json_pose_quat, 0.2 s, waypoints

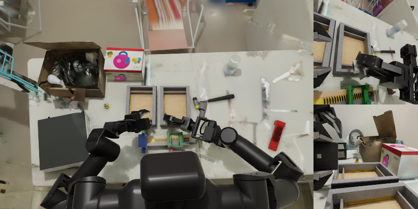R 363 -22 154, 38 89 -27, -2 -29 -96, 52. L 363 73 184, 39 -61 -69, -91 -14 -39, 47. Camera 36 23 1308, 33 0 -94, -3 -100 -1
{"right": {"position": [0.363, -0.022, 0.154], "rotation": [0.584, -0.789, 0.121, -0.148], "gripper": 0.052}, "left": {"position": [0.363, 0.073, 0.184], "rotation": [0.087, 0.651, -0.649, 0.384], "gripper": 0.047}}

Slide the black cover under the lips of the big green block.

{"right": {"position": [0.371, -0.008, 0.156], "rotation": [0.591, -0.781, 0.139, -0.145], "gripper": 0.011}, "left": {"position": [0.363, 0.072, 0.184], "rotation": [0.087, 0.651, -0.649, 0.383]}}
